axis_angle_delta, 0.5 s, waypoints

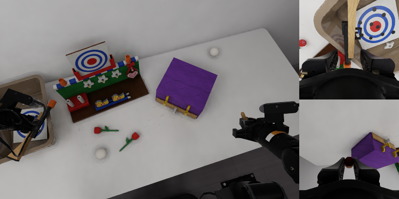R 199 -341 197, 57 -14 -81, 22 98 -1, 19. L 423 319 149, 22 -16 -96, 60 80 0, 43. Camera 130 -7 767, 37 -11 -92, -30 -96 0

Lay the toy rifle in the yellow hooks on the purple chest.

right position: 0.0 0.0 0.0; gripper: 0.0
left position: 0.8 -0.7 -3.9; rotation: -0.27 0.95 -0.14 0.2; gripper: 4.4
